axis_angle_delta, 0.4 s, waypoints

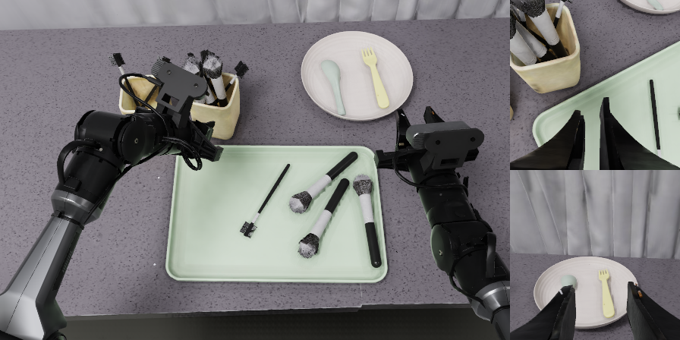R 454 -234 194, 98 11 -16, 11 -99 -2, 36. L 449 94 163, 53 -36 -77, -53 -85 4, 15. Camera 8 -2 857, 47 1 -88, 1 -100 -1

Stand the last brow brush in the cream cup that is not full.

right position: 0.0 0.0 0.0; gripper: 3.6
left position: -8.1 -8.2 -11.6; rotation: 0.59 0.81 0.07 22.9
